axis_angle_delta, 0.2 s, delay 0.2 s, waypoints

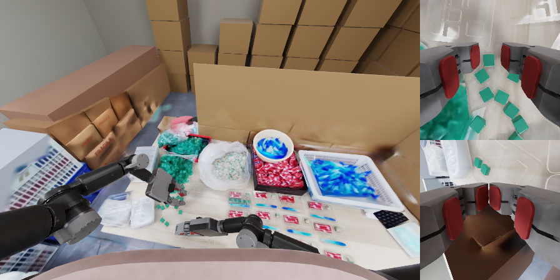R 241 158 56, 6 78 -62, -6 -62 -78, 11. L 414 156 19, -3 -47 -88, -100 6 0, 40. Base. Camera 79 -1 901, 69 -1 -73, -1 -100 1

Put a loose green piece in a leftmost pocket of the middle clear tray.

right position: 0.1 -0.1 0.0; rotation: 0.71 -0.27 0.64 0.3; gripper: 1.1
left position: 0.0 -0.1 -0.4; rotation: -0.02 0.31 -0.95 0.4; gripper: 3.6
base: 0.0 0.0 0.0
